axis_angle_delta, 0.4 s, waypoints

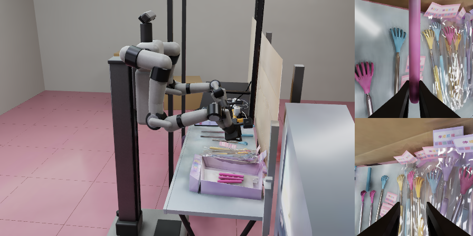R 500 -150 151, 52 54 -66, 5 -80 -60, 31. L 469 147 109, 38 -57 -72, -12 -81 57, 11. Base. Camera 372 -1763 828, -10 93 -34, 99 11 0

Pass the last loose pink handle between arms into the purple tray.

right position: 0.6 7.0 0.0; rotation: 0.92 -0.19 0.34 11.7; gripper: 3.2
left position: -0.4 -9.2 1.0; rotation: -0.99 -0.14 -0.05 12.3; gripper: 0.6
base: 0.0 0.0 0.0
